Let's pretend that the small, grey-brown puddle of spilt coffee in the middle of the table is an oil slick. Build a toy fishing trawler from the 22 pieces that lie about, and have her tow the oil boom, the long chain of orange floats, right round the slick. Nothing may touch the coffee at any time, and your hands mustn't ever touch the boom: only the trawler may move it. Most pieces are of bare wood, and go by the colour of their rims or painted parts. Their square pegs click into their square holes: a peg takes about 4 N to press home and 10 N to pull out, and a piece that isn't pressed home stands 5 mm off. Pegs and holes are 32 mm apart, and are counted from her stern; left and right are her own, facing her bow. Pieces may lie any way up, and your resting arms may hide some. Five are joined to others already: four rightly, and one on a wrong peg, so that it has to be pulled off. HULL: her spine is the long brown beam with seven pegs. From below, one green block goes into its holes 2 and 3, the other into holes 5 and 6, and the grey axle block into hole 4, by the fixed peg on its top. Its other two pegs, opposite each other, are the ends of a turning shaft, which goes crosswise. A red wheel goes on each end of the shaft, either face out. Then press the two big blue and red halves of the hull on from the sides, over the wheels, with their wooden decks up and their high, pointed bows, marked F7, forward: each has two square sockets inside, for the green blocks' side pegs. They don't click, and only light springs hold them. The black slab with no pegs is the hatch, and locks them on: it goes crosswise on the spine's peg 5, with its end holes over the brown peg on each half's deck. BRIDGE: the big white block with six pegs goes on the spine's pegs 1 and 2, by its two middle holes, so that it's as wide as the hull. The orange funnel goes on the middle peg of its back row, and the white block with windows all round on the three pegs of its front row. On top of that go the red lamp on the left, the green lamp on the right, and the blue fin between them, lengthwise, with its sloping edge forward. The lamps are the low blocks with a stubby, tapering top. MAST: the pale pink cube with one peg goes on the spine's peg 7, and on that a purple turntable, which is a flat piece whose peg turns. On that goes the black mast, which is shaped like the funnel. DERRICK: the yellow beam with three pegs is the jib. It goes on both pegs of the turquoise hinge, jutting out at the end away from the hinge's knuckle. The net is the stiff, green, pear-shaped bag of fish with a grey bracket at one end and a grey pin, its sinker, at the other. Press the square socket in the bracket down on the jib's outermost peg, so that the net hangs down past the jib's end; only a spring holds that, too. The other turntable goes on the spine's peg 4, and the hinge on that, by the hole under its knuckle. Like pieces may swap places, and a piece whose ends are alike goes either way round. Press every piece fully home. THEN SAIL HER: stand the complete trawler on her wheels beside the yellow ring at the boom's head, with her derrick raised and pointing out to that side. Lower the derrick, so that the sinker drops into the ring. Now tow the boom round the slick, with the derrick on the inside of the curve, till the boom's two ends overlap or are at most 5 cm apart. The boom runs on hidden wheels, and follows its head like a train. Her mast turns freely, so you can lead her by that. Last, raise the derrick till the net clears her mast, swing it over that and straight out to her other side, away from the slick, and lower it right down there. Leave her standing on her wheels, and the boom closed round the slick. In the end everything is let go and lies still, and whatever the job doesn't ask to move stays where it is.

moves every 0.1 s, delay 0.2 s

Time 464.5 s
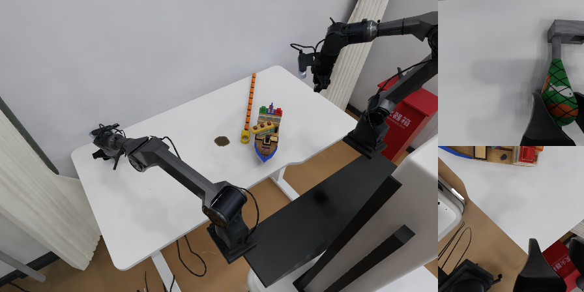C549 R586657462504598521508479597038 L386729436479590539589500546035

hold
hold
hold
hold
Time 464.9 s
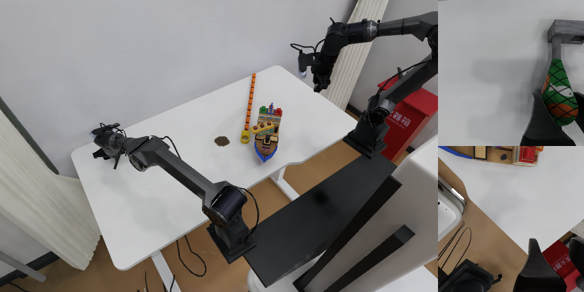C549 R586657462504598521508479597038 L387728437479590538589501546035

R495502497497501501513 L500492499
R490505493494501501513 L500483499
R478509486488501503507 L495473492497499504490
R468510481484501505500 L488464486495499510490
R471507484487501505500 L485467488496498511490
